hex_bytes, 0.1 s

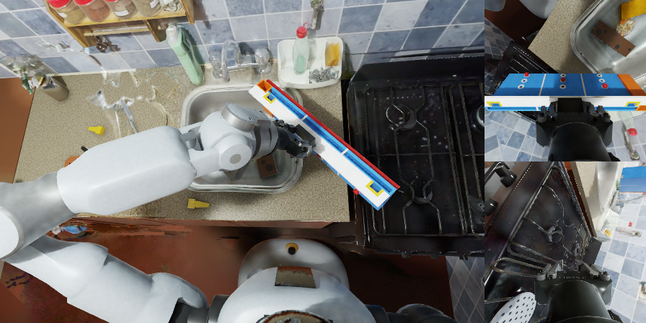R 475 862 106, -27 54 80, -39 -82 42, 30. L 47 692 248, 50 82 27, -65 14 75, 56. Camera 1363, -15 95 27, 99 16 0

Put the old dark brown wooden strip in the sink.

7D87BC7CA8037D482AB717FB7F582280E806820DB2
